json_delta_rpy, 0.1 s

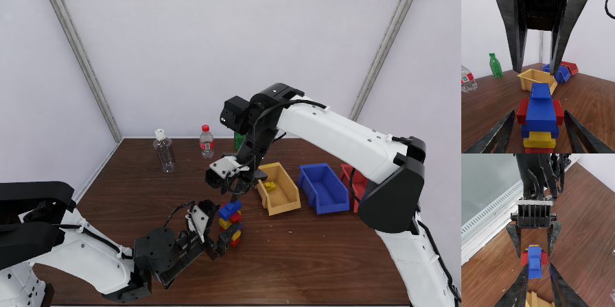R 217 9 202, -32 43 -84, 72 69 8, 31. L 203 18 130, 70 -71 -4, -71 -70 0, 71. Camera -80 6 575, 77 0 -63, 0 -100 0

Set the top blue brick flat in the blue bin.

{"right": {"position": {"x": -1.1, "y": -1.7, "z": -6.1}, "rotation": {"roll": -1.2, "pitch": 1.0, "yaw": -0.1}, "grip": 0.44}, "left": {"rotation": {"roll": 0.2, "pitch": 0.1, "yaw": -0.1}, "grip": 0.33}}
